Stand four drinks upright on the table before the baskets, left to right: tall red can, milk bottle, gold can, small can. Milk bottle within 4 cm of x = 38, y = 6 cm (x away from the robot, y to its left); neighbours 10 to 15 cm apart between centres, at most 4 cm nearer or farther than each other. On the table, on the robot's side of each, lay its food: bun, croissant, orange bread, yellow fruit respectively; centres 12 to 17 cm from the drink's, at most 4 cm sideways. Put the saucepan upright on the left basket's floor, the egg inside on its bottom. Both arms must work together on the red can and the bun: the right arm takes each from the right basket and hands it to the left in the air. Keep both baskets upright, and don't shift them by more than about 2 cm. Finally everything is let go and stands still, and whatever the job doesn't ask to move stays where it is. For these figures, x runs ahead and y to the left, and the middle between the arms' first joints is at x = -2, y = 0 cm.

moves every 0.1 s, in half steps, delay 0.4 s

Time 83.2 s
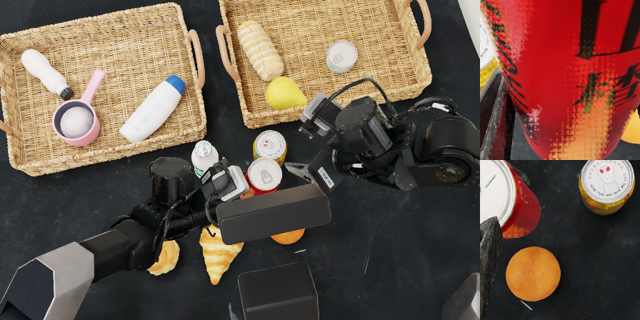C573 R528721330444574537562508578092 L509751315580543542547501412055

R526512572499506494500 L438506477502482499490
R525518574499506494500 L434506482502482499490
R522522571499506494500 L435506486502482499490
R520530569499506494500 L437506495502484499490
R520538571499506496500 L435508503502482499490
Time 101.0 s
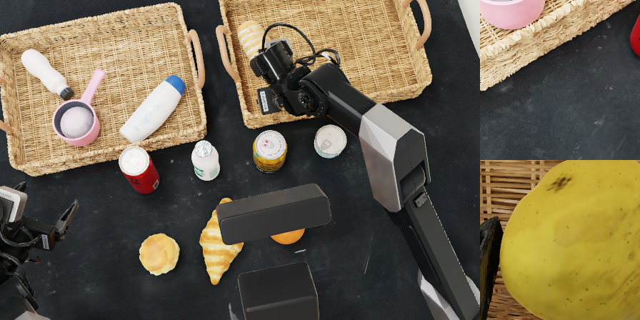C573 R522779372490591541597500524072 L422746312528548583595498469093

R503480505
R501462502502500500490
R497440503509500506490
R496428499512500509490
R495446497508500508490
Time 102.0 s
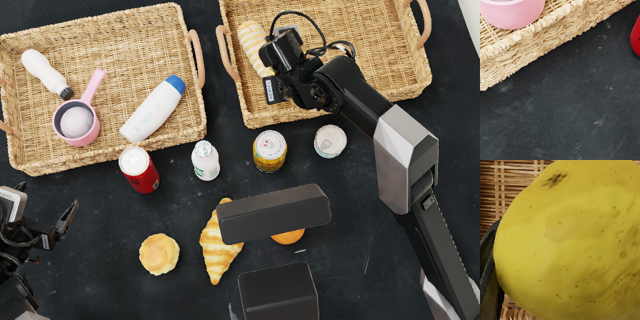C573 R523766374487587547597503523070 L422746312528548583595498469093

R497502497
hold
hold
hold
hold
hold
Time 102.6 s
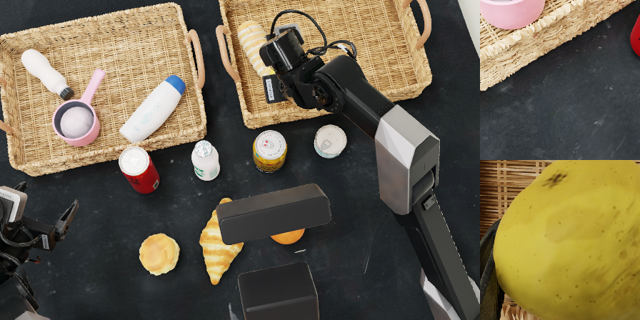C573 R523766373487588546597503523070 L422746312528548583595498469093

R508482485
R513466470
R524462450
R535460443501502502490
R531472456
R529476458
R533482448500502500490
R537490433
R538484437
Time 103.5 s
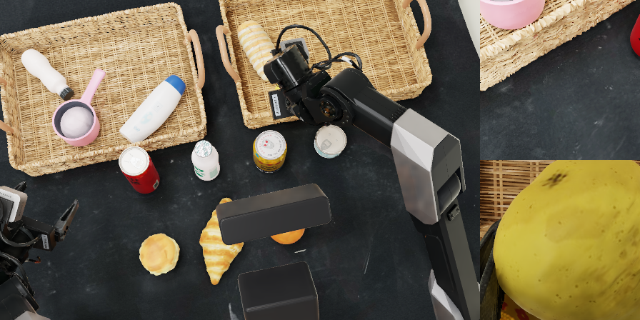C573 R527762363488589545597501524070 L422746312528548583595498469093

R540484436
R541486432500502502490
R527486455
R527492457
R534498446500502500490
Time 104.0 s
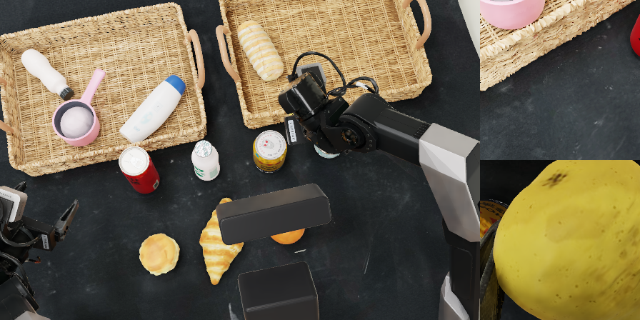C573 R535761349489589544597500523070 L422746312528548583595498469093

R540502429
R527496455
R527500457
R531508448500502502490
R539516431
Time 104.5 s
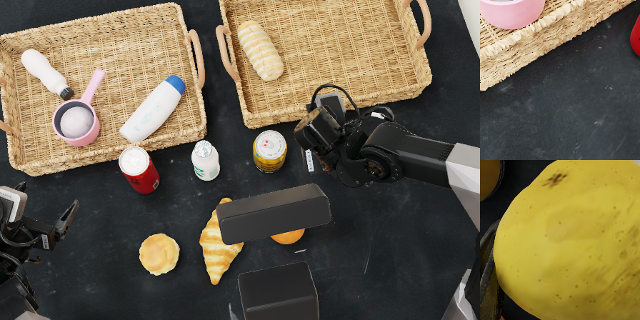C573 R542761335491590543598500522070 L422746312528548583595498469093

R527508457
R524520463498500500490
R525536459
R528546451
R521532466
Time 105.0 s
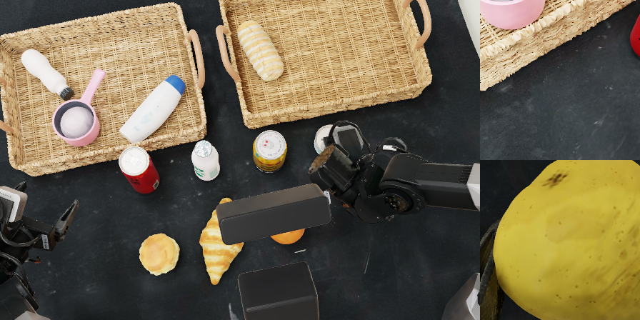C573 R549764323491590542597500522070 L422746312528548583595498469093

R513528482
R506532491
R508534494
R509530496
R507526498
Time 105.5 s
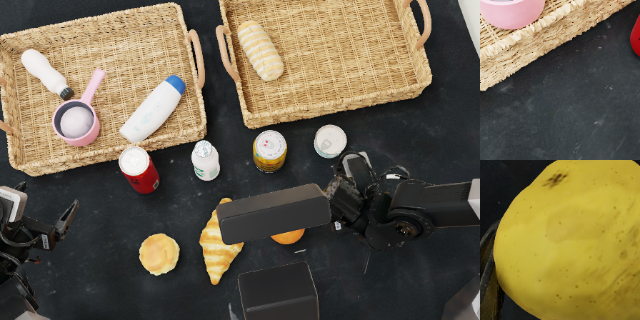C573 R552772315490590542598501521070 L422746312528548583595498469093

R505522497
R505520497
R507520498
R507520498
R507518498
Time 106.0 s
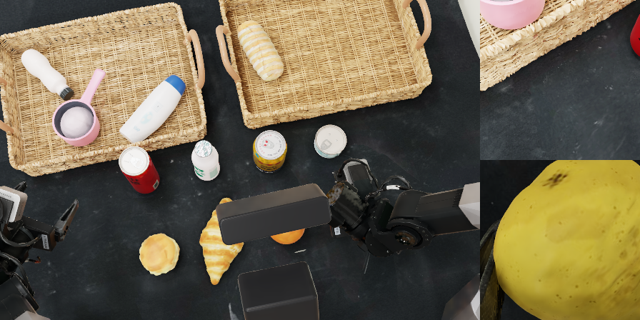C573 R553777315490590543598501521070 L422746312528548583595498469093

R504510499
R504506501
R504502501
R504502501
R504502501
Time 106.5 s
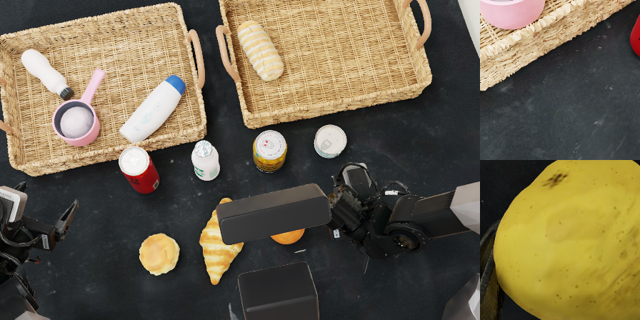C573 R553781314490590543598501521070 L422746312528548583595498469093

R504502501
hold
hold
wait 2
R500500500498500500525
R500498500498500500525
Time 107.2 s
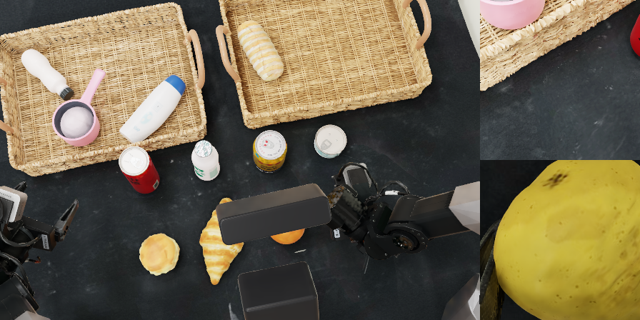C573 R553781314490590542598501521070 L422746312528548583595498469093

R500496500500500498520
R500492500
R503462503
R505430503
R523410522502498507500
R547406536506496508500
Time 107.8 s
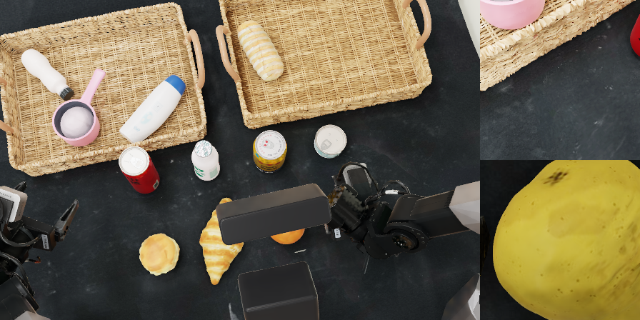C573 R554781314492590542598499521093 L422746312528548583595498469093

R571412546508500508500
R578418550508500508500
R580428551511502507500
R579436548511504507500
R567450537507504504500
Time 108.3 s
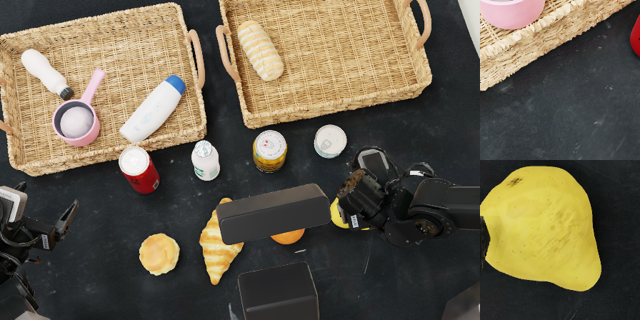C573 R562764319490590542596498526093 L422746312528548583595498469093

R554462530508506502500
R538472520506504501500
R526484512
R520488509
R517490508
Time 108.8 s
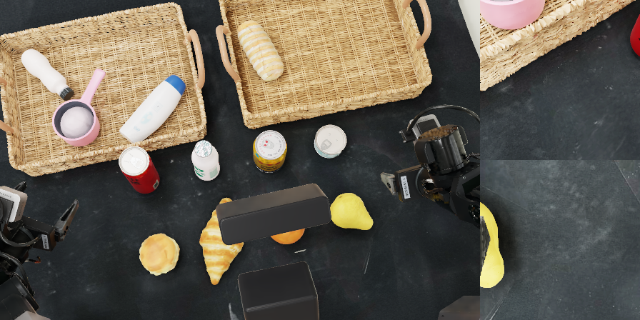C573 R578751328485587546596501529093 L422746312528548583595498469093

R518490511
R514490510500500500500
R515490508
R515492508
R515494508500502498500
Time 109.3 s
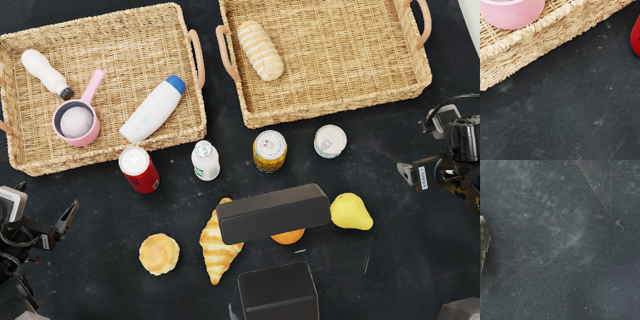C573 R583748331485587548596501528093 L422746312528548583595498469093

R509496504
R504498501
hold
hold
hold
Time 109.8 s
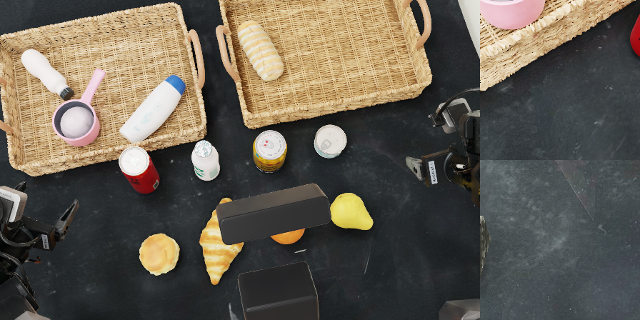C573 R586747333486586549596500528093 L422746312528548583595498469093

hold
hold
hold
hold
hold
hold
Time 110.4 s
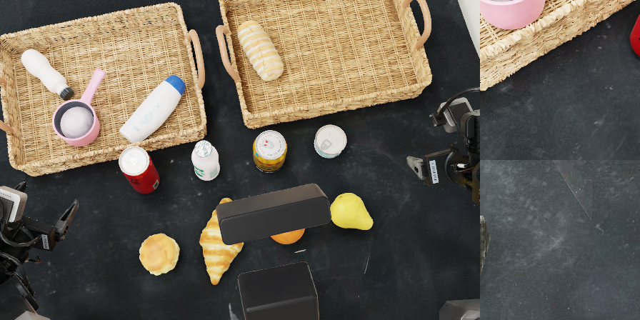C573 R586746333486586548596500528093 L422746312528548583595498469093

hold
hold
hold
hold
hold
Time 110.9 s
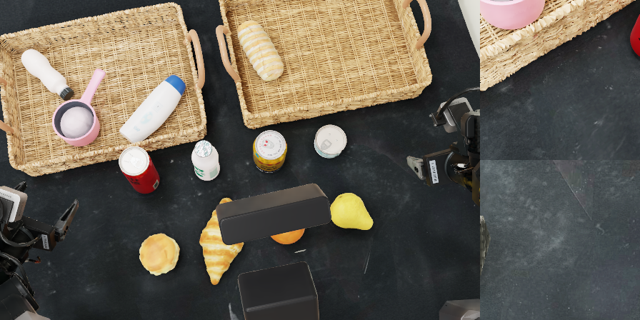C573 R586746333486586548596500528093 L422746312528548583595498469093

done
